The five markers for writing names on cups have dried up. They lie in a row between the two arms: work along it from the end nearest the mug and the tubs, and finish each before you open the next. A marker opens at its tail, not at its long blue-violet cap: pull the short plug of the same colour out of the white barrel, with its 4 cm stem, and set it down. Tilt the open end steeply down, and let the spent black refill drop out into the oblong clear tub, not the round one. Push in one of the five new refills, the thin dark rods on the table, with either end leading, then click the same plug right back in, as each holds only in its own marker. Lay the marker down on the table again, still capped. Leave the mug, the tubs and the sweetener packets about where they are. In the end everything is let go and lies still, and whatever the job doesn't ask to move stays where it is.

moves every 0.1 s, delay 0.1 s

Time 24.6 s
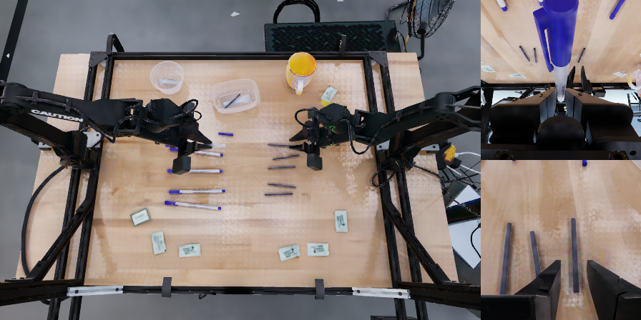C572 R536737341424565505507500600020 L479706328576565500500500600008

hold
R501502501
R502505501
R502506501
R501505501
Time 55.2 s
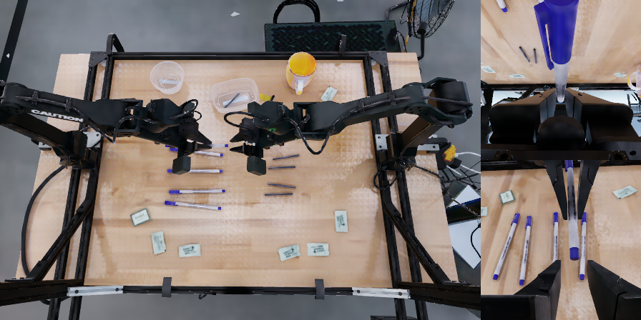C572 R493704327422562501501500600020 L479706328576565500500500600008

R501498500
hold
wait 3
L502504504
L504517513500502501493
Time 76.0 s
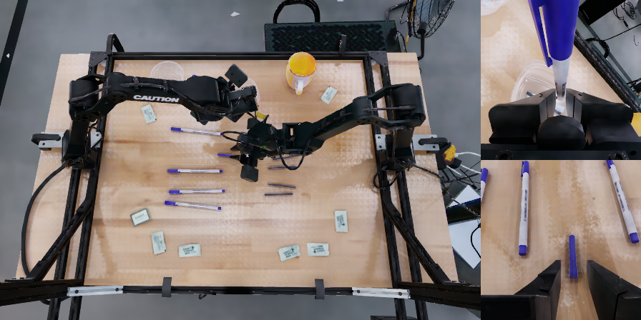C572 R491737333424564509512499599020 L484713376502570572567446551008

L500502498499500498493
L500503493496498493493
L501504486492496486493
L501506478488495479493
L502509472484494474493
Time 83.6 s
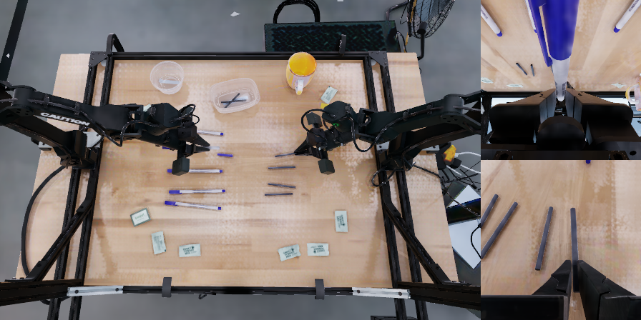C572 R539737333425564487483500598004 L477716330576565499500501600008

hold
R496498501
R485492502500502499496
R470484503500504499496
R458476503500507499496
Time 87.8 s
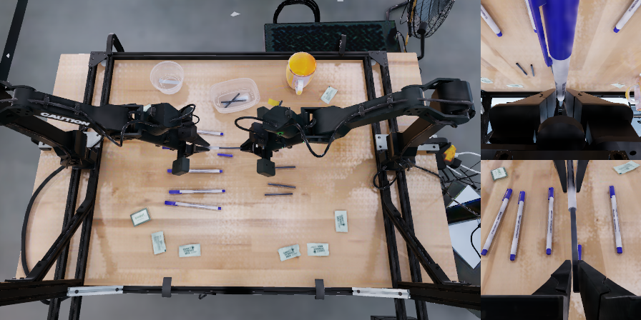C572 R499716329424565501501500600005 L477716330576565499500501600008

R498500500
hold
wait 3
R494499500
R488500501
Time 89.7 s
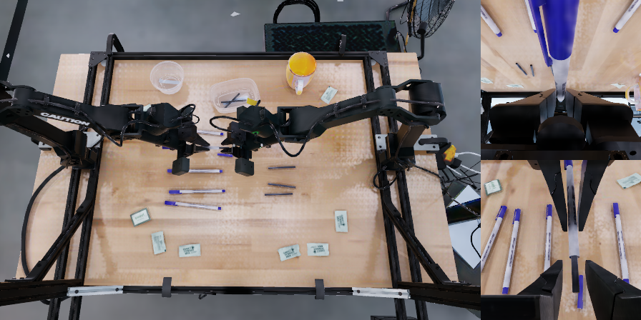C572 R486716330424565501502500600019 L477716330576565500500501600008

hold
hold
hold
R503500500
R506500501
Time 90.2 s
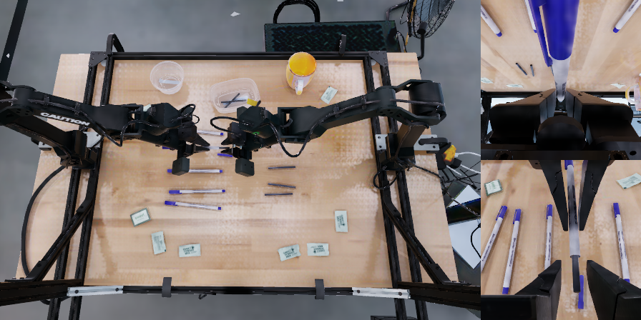C572 R486716329423564501501500600020 L477716330576565500500501600008

R508500500
R507500500
R506499499
R506500500
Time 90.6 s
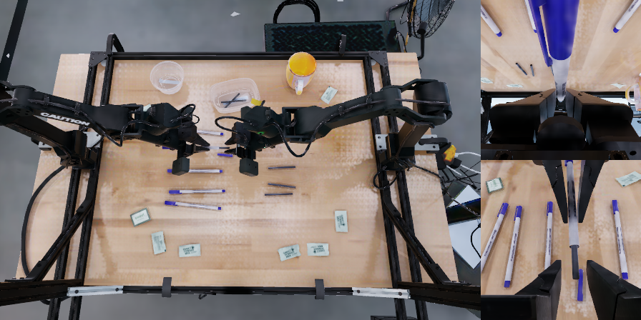C572 R489716329423564501502500600020 L477716330576565500500501600008

R505499500
R505501499
R505500500
R505499500
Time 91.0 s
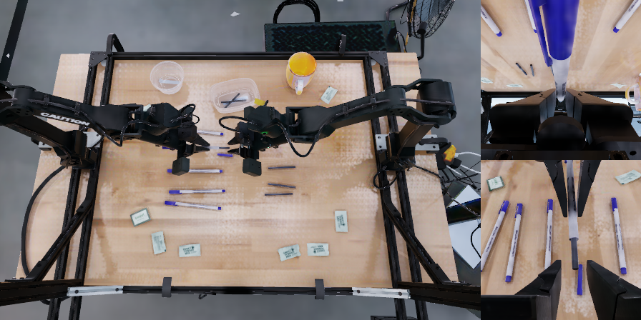C572 R491716329423564501502500600020 L477716330576565500500501600008

R503499500
R504496500
R504492500
R503494500
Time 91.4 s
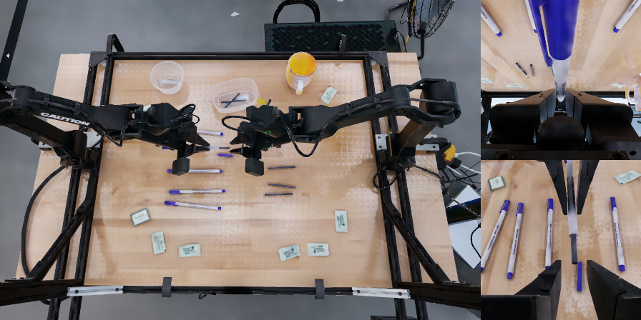C572 R492714329423564501502500600020 L477716330576565500500501600008

R501497500
hold
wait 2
R498507501500501500500
R494526504500503500500
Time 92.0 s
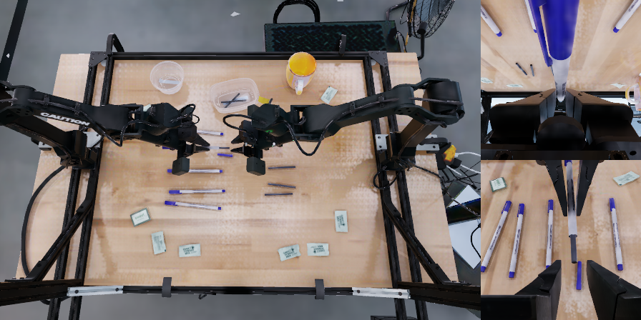C572 R493713329423564501502500600020 L477716330576565500500501600008

R492546507499505500500
R494557509499506499500
R499552508500506499500
R501536505500504500500
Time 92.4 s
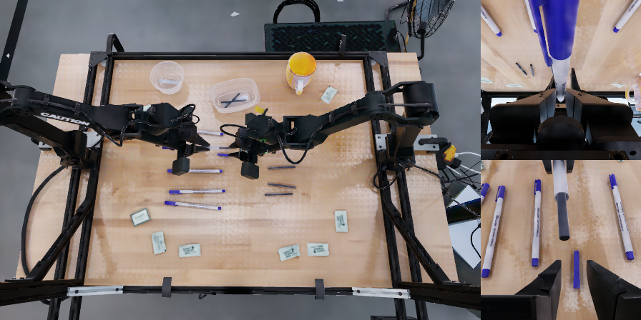C572 R490733332424565507509500600020 L477716330576565500500501600008

R502516502
R500503501
hold
hold
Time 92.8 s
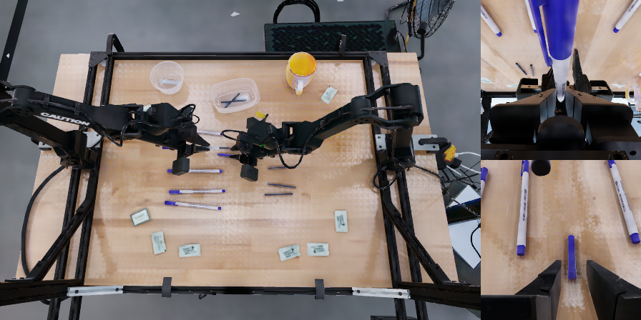C572 R491737333424564508511500599020 L477716330576565500500501600008

hold
R501503499
R501506500
R501506500
R500505500
R500504499
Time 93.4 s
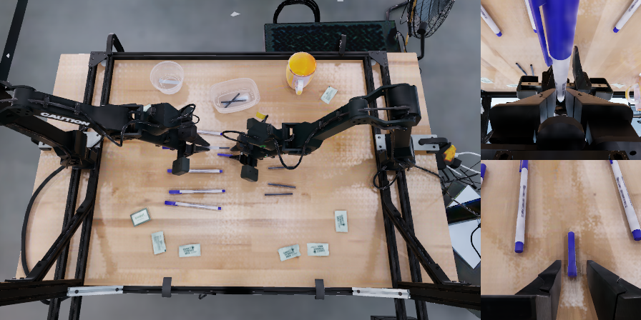C572 R491739333424564508511500599020 L477716330576565500500501600008

R501506500
R501506500
R500505500
R500506500
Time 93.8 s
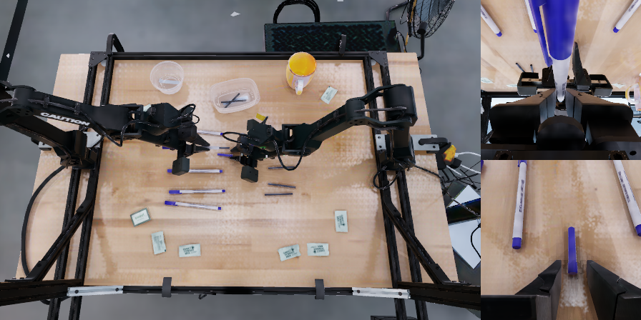C572 R491741333424564508511500599020 L477716330576565500500501600008

R500506500
R501506500
R501505500
R501504500
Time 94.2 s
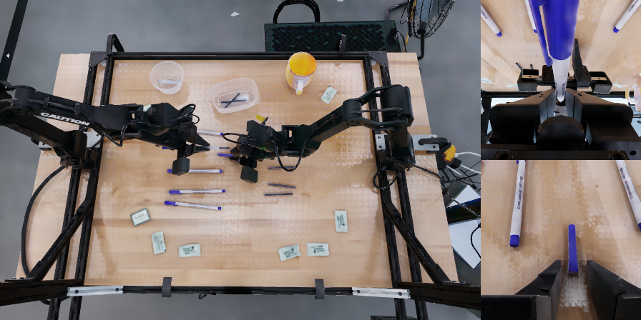C572 R491742333423564508511500599020 L477716330576565500500501600008

R501504500
R501503500
R502503500
R502503500
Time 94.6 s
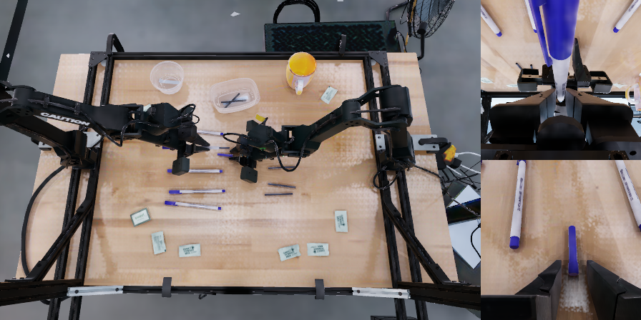C572 R490742333423563508511500599020 L477716330576565500500501600008

R501503500
R502503500
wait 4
R501502500
hold
R501500500
R502501500
R502501500500500500480
R501501500500500500480
R501501500500500500490
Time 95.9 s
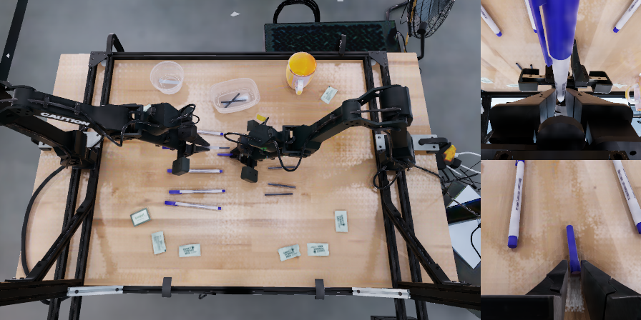C572 R491742334423563509511500599007 L477716330576565500500501600008

R500500499500499500494
R501501499500499499494
R500500499500500499494
hold
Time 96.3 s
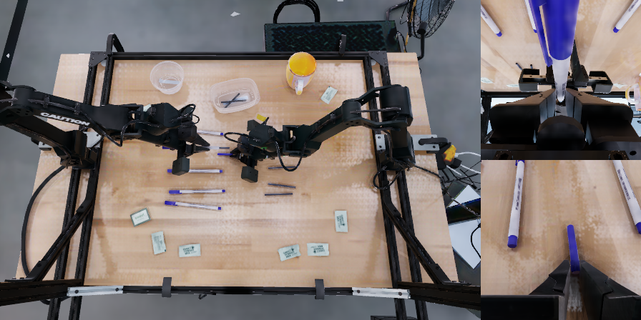C572 R491742334423563508511500599007 L477716330576565500500501600008

hold
R500495500
R500488499
R500484499
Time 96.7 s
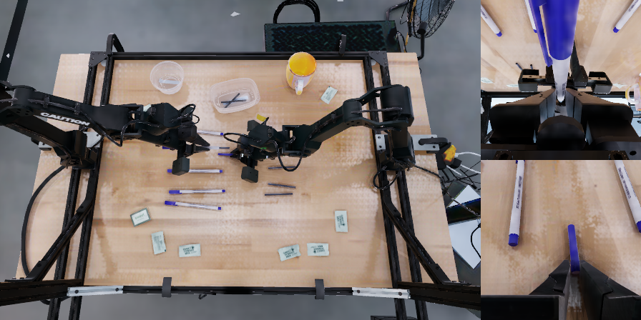C572 R492742333425565508511500599007 L477716330576565500500501600008

R498481500
R497482500
R497488500
R497492500
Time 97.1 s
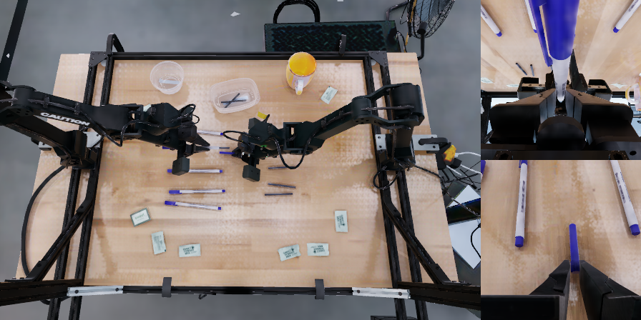C572 R492738333425566508511500599007 L477716330576565500500501600008

R497494500
R497495500
R496494500
R497495500
R498496500
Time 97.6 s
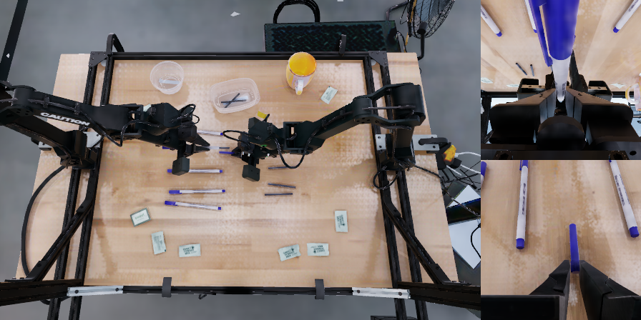C572 R492737333425565508511500599007 L477716330576565500500501600008

R498497500
hold
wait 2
R503495499500499501494
R512482497500498501494
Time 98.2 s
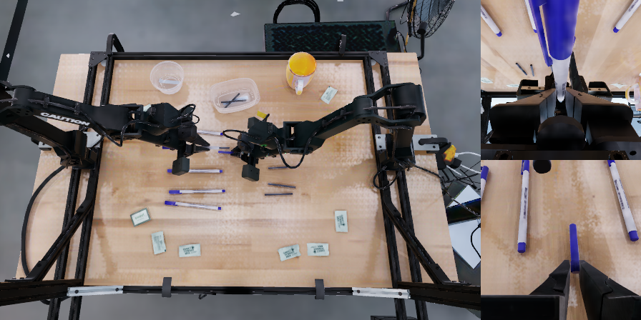C572 R492737333424565508511500599007 L477716330576565500500501600008

R523467494500496501494
R532460492501495501494
R537463492501495501494
R534471493500495502494
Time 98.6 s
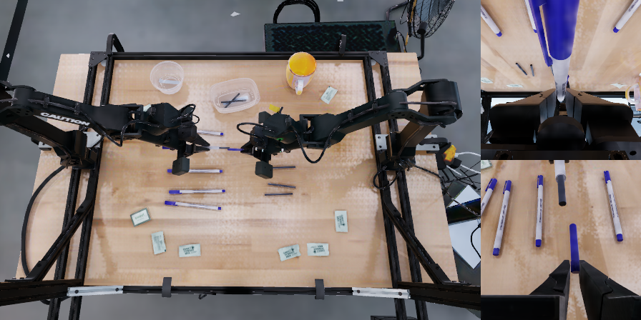C572 R501723331423563504506500600007 L477716330576565500500501600008

R524483495500496501494
R510493497
R503499500
hold
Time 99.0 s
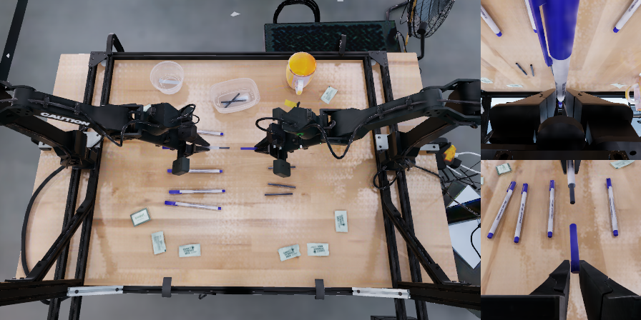C572 R509717329422562501501500600007 L477716330576565500500501600008

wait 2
R498500500
R496500500
R495499500
R495500500
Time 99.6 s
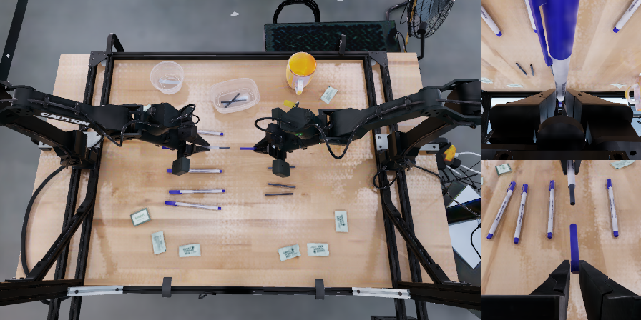C572 R508717329422562501501500600007 L477716330576565500500501600008

R495500500
R494499500
R495499500
R497499500
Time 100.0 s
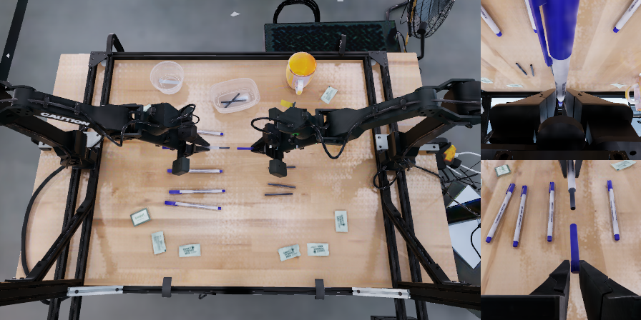C572 R506717329422562501501500600007 L477716330576565500500501600008

hold
hold
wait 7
R497500500
R493499500
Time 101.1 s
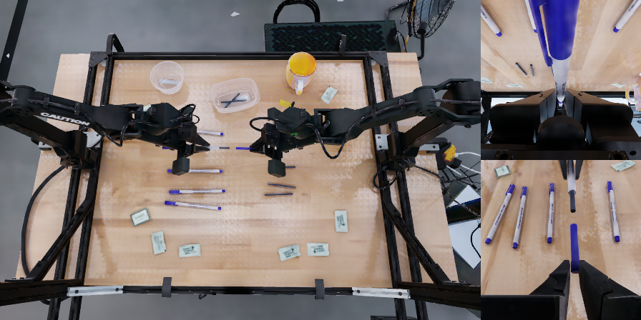C572 R505717329422562501501500600007 L477716330576565500500501600008

R491499500
R492499499
R493499500
R494499500
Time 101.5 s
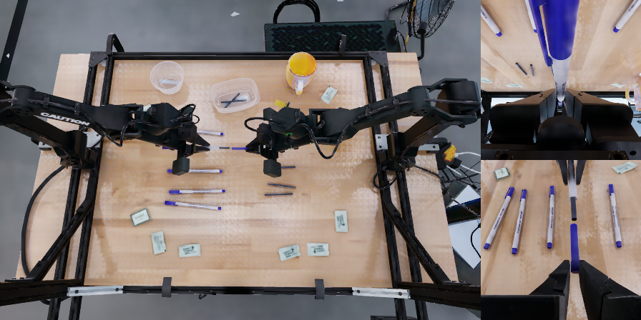C572 R502717329422562501501500600007 L477716330576565500500501600008

R494499500
R494499500
R495499501
R495499500
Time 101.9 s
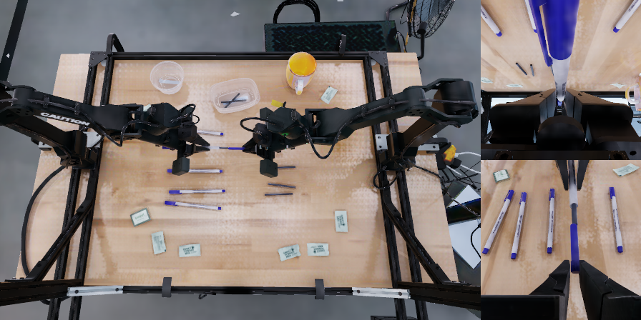C572 R500717329422562501501500600007 L477716330576565500500501600008

R495500500
R494499500
R495500501
R495499500
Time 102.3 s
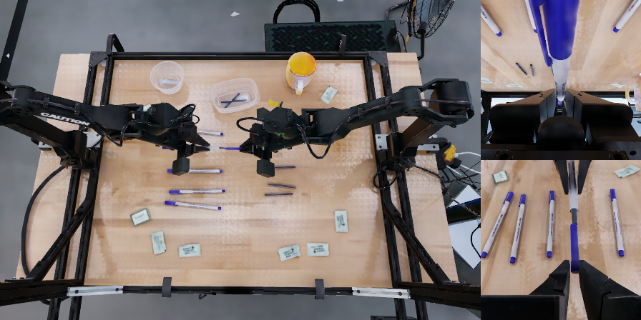C572 R498717329422562501501500600007 L477716330576565500500501600008

R495500500
R494499500
R496499500
R497499500
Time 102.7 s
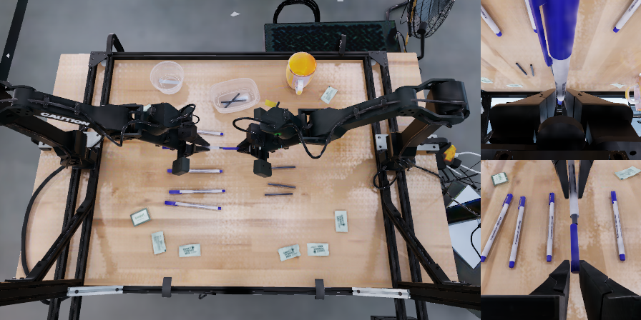C572 R496717329422562501501500600007 L477716330576565500500501600008

hold
hold
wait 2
R498499500
R496499501
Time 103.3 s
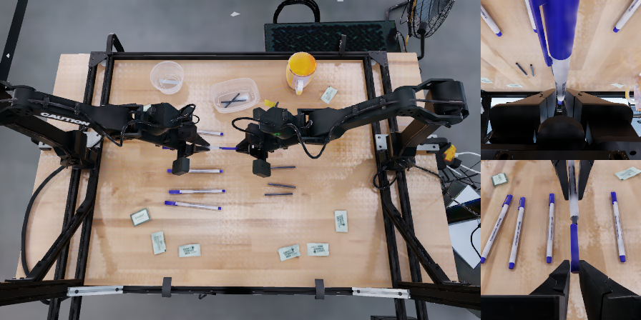C572 R496716329422562501501500600007 L477716330576565500500501600008

R497499501
R497500500
R496500500
R496500500
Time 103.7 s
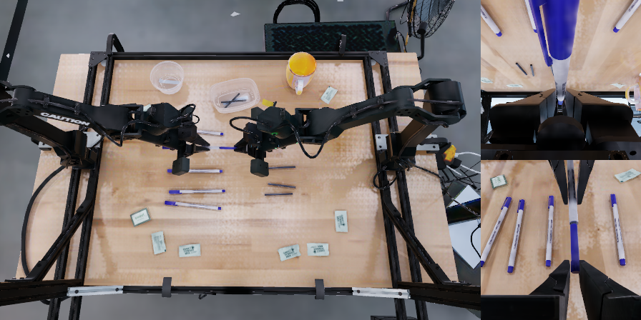C572 R494716329422562501501500600007 L477716330576565500500501600008

hold
hold
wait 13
R494499500
R488498501
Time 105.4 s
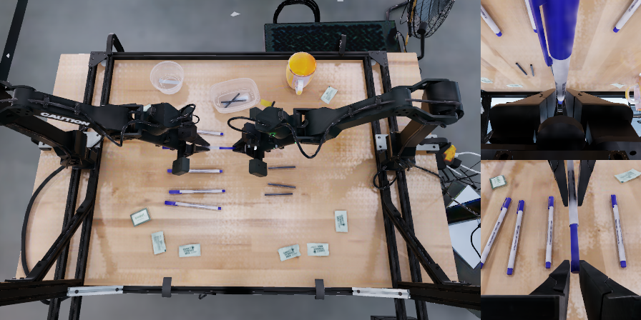C572 R493716329422562501501500600007 L477716330576565500500501600008

R486499500
R487500500
R490498500
R493499500
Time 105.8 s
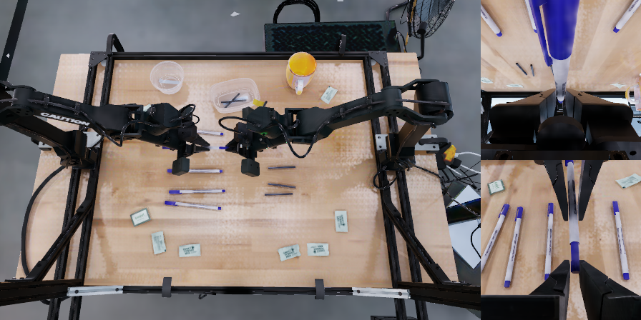C572 R488716329422562501501500600007 L477716330576565499500501600008

R494500500
R493500500
R494499501
R494500501
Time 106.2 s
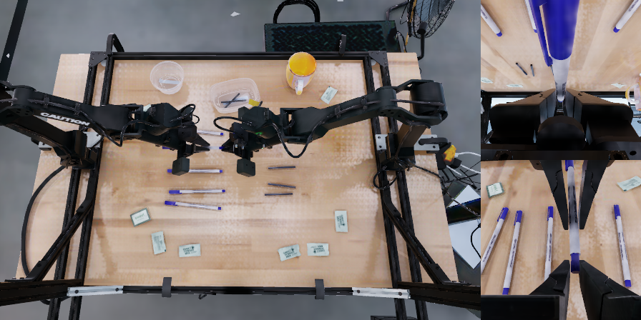C572 R486717329422563501501500600007 L476716330576565499500501600008

R494499500
R495498500
R497497500 L502498500
R498497501 L502498500
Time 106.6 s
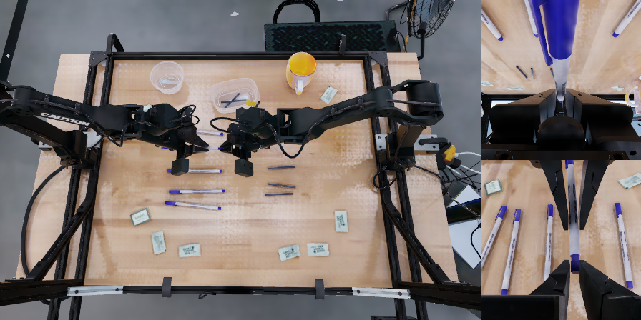C572 R485717329423564501501500600007 L476717330575566499500501600008

R498497501 L502498500
R501498500 L501498500
R503497500 L502497500
R503499501 L501498500
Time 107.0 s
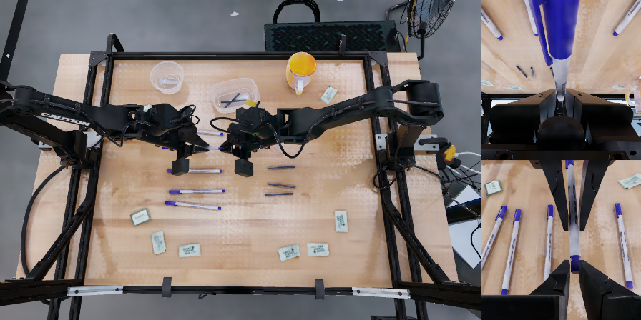C572 R485717329422563501501500600007 L476716330576566499500501600008

R501499500500501501515 L500499500
R500499500500501501515
R499499500500501501512
hold
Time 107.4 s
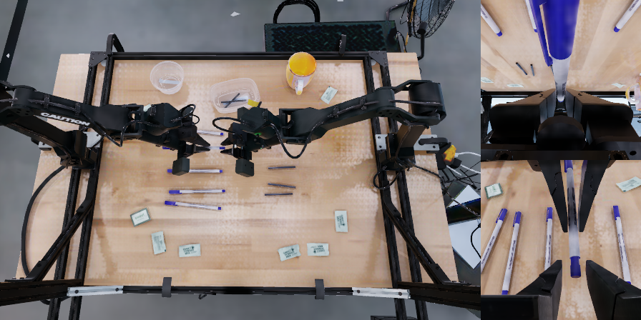C572 R485716329422562501502500600020 L477716330576565499500501600008

hold
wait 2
R503500500
R504499500
R505500500
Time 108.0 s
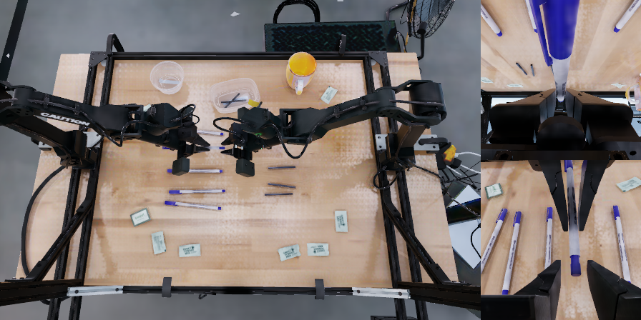C572 R486716329422562502502500600020 L477716330576565499500501600008

R504499500
R505500500
R505498500
R504500500
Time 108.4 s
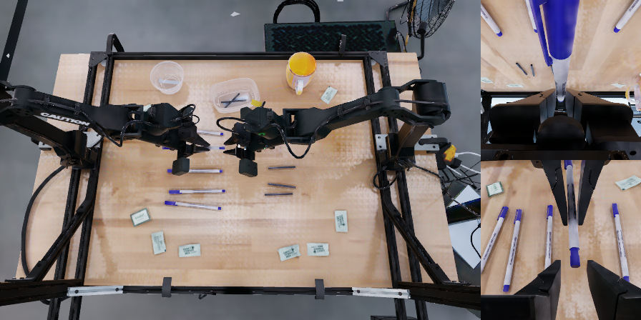C572 R488716329421562502502500600020 L477716330576565499500501600008

R502495500
R503490500
R502492500
R501497500
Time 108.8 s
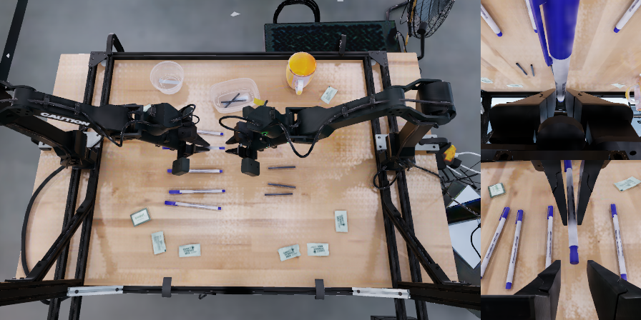C572 R489714329421562502502500600020 L477716330576565499500501600008

hold
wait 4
R496504500
R493507500
R493507500
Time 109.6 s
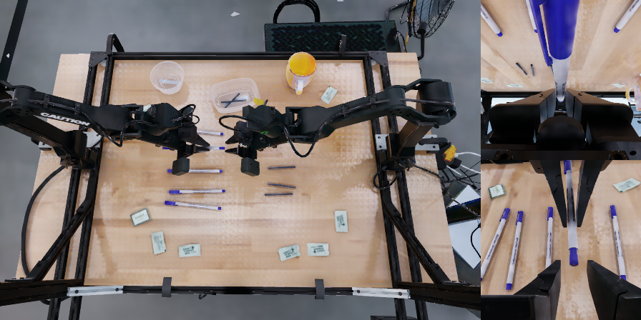C572 R488715329421562502502500600020 L477716330576565499500501600008

R495505500
R497503500
hold
R500501500500499499480
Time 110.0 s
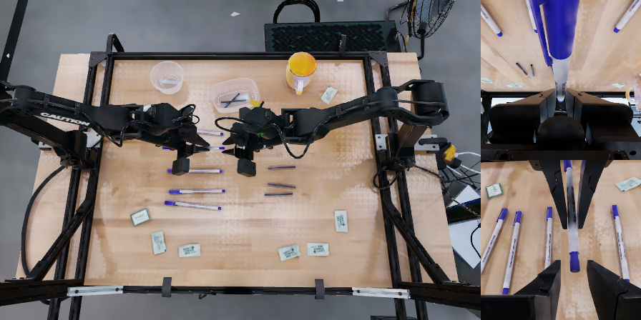C572 R486716329421562502502500600020 L477716330576565499500501600008

R500501500500499499480
R501501500500500500490
R501501500500500500494
R500501500500500499494
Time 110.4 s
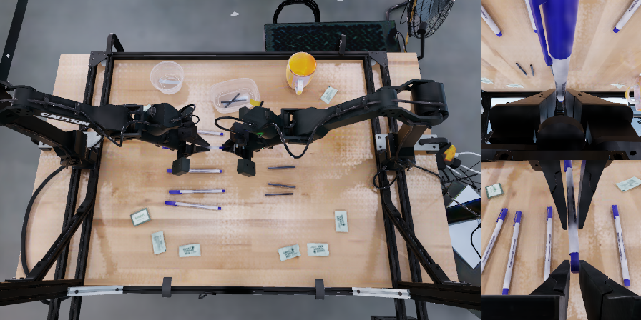C572 R486716329421562502502500600007 L477716330576565500500501600008

R500501500500500499494
hold
hold
R497500500
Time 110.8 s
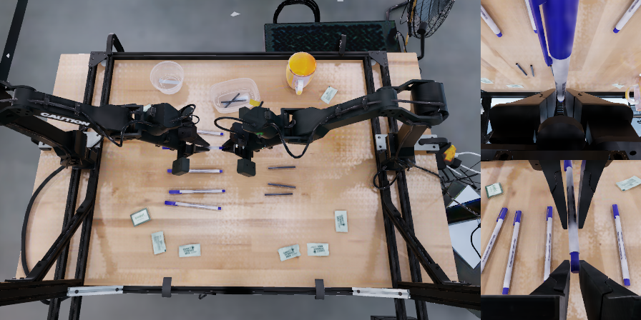C572 R486716329422562502502500600007 L477716330576565500500501600008

R495500500
R492499500
R492499500
R494498500
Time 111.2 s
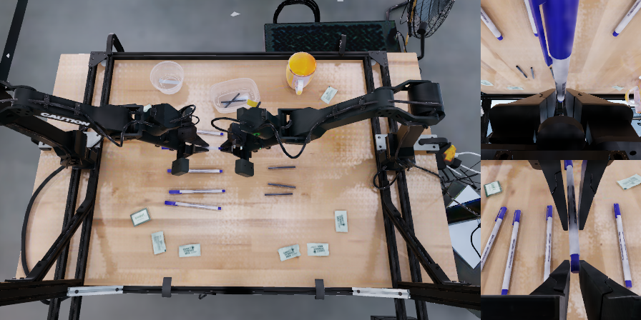C572 R485717329423563501502500600007 L476717330575566500500501600008

R496497500 L502499500
R498498500
hold
R501498500 L501497500
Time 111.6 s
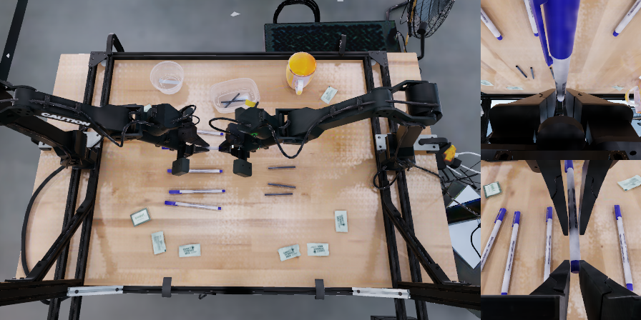C572 R484717329423563501502500600007 L476717330575566500500501600008

R503498500
R503499500
R501499500500500501515
R500499500500500501515
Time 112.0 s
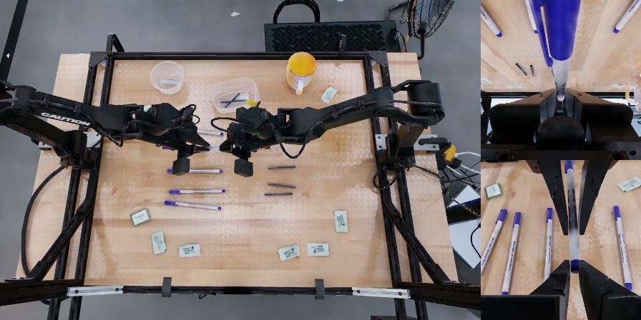C572 R485716329422562501502500600007 L477716330576565500500501600008

R500500500500500500512
L498502500
hold
hold
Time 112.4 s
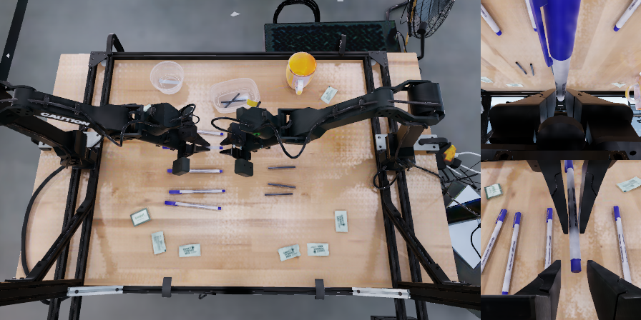C572 R485716329422562501502500600020 L477716330576565500500501600008

hold
R502499500
R504499500
R505500500
R505499499
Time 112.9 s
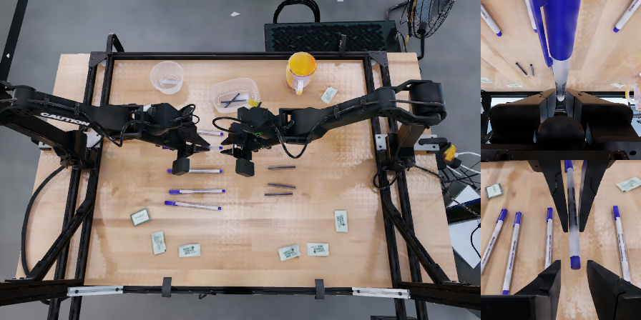C572 R486716329422562501502500600020 L477716330576565500500501600008

R505499499
R505500500
R503500500
R503495500
